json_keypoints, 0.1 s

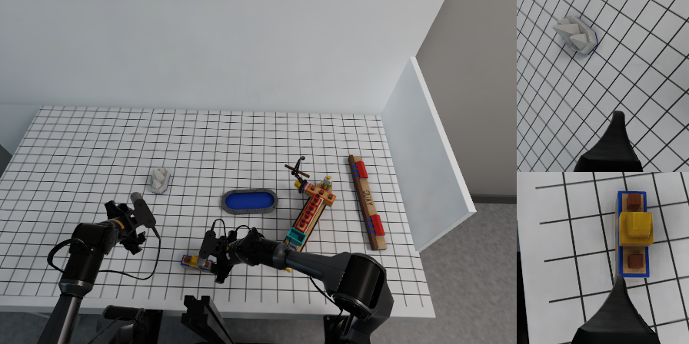R 171 86 88, 9 51 -85, 98 -19 0, 55. L 229 298 201, 53 1 -85, -72 -53 -45, 62. Camera -101 -35 988, 54 0 -84, 3 -100 2
{"right": {"points": [159.8, 23.9, 190.8, 134.2, 92.4, 88.6, 207.5, 78.6, 88.2]}, "left": {"points": [165.8, 297.2, 302.9, 199.7, 276.7, 182.4, 258.4, 320.3, 219.4]}}

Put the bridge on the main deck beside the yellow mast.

{"right": {"points": [157.2, 26.4, 171.6, 130.9, 92.6, 68.0, 204.9, 79.0, 67.8]}, "left": {"points": [165.8, 297.1, 303.0, 199.7, 276.5, 182.6, 258.5, 320.1, 219.6]}}
